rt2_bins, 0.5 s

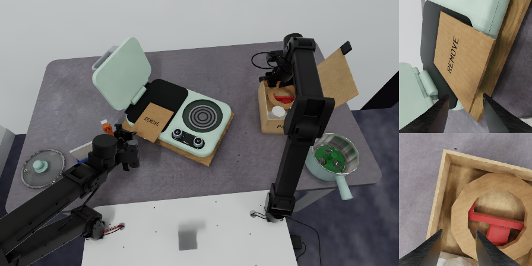R 449 -391 142, 24 0 -97, 5 -100 1, 34. L 276 158 134, 78 -35 -52, -54 7 -84, 35. Camera -146 -44 865, 50 -3 -87, -9 -100 -1

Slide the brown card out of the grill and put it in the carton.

0 128 128 128 128 128 128 155 126 129 112 138 109 107 153
